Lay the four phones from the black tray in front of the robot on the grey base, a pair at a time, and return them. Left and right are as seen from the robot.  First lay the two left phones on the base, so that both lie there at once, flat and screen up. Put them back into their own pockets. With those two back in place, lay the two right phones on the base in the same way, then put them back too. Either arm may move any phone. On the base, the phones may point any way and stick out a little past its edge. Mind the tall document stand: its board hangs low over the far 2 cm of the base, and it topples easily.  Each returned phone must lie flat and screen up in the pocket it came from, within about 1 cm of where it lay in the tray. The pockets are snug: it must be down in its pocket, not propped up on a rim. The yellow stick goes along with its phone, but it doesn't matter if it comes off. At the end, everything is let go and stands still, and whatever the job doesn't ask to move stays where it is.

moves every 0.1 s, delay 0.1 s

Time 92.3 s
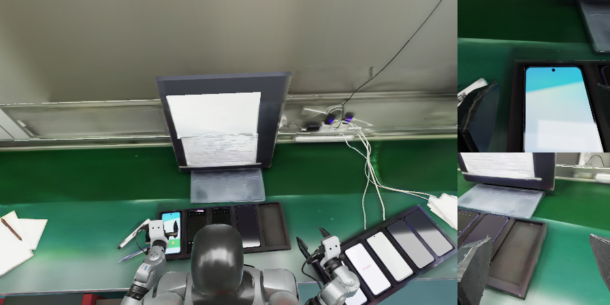C556 R563728323461527588592506539080e551735258 L437753346495546589600502505079e427727260

L493491504504498503500e496496502
L493492504504498503500
L494493504504498502500
L496496502
L497497502
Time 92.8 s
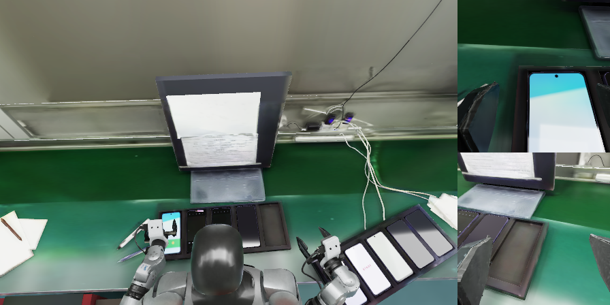C556 R563728323461527588592506539080e551735258 L436752346493543590600503506079e426726260

L498498501
L499499501
hold
hold
hold
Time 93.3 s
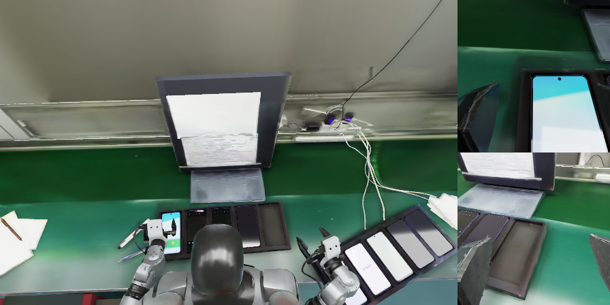C556 R563728323461527588592506539080e551735258 L435751347492542590600504507079e426726260

hold
R500500501e500500500
R499501503e500500501
R499501507501501501500e501501502
R497502511e501501503
R495502515e502501504
R494502518502501502500e502501505
R493503521502501502500e502502506
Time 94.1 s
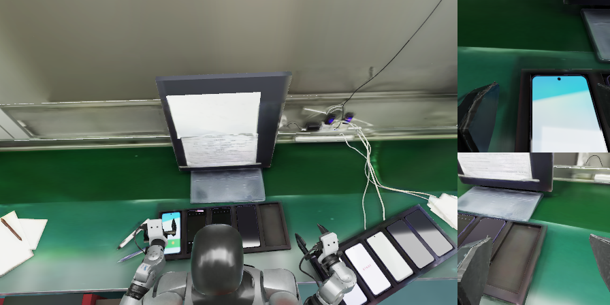C556 R563729327462526589593507537080e551735259 L435751347492542590600504507079e426726260

R490504523502502503500e502502507
R488504525501502503500e502502507
R486505526501502503500e502502508
R484505527501502503500e503503509
R481507527501502503500e502503509
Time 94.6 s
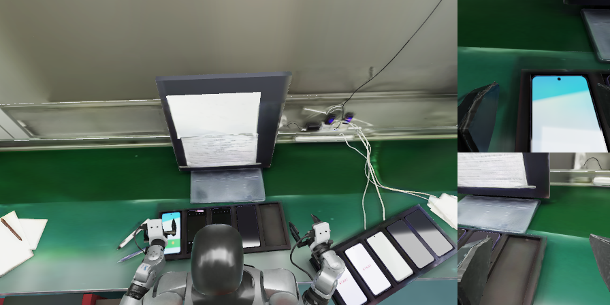C556 R559732337466523591594510533080e552736262 L435751347492542590600504507079e426726260

R479507527500502503500e502503510
R476507526499502503500e502503510
R474508525498502504500e503502511
R472510522498502504500e502502510
R470511520497503503500e501502510
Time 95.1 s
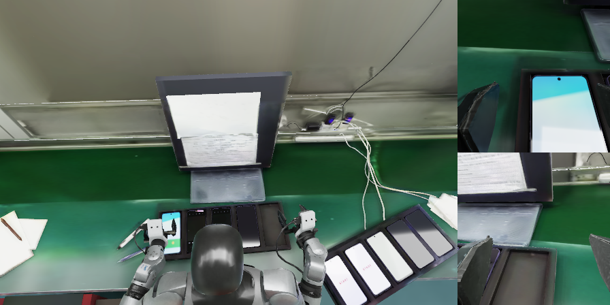C556 R551736349470524592595515527080e553737267 L435751347492542590600504507079e426726260

R469512518496503502500e501502511
R467512515495502502500e501502512
R466513511495502502500e501502511
R467514507494502501500e500502510
R467514504494502500500e500502510
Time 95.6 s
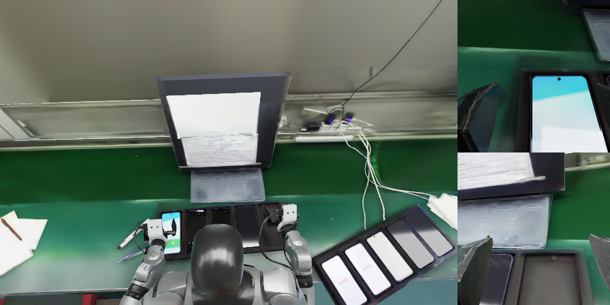C556 R539743355476532592596519519080e553738271 L435751347492542590600504507079e426726260

R468513501493502498500e500502511
R468514497493502498500e501501511
R470513495493501497500e501501510
R472513492493501496500e500501509
R475512491493501495500e499501509
